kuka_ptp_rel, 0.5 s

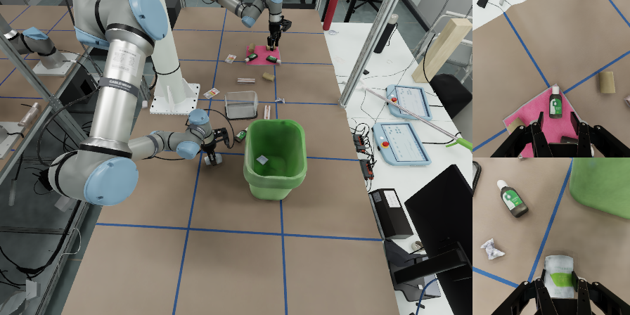R joints 22 -109 115 -50 99 57, 269 -457 28, 10 4 -99, 31 -95 0, 56. L joints -56 -112 -89 -107 -125 -17, 591 404 105, 9 -6 -99, -53 -85 0, 61. Camera 425 -1125 1021, -4 57 -82, 100 5 -1

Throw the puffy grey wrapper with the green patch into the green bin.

R: PTP_REL {A1 0.24, A2 -0.35, A3 0.80, A4 -0.48, A5 0.17, A6 -0.18}
R: GRIP(39.9)
L: GRIP(60.4)
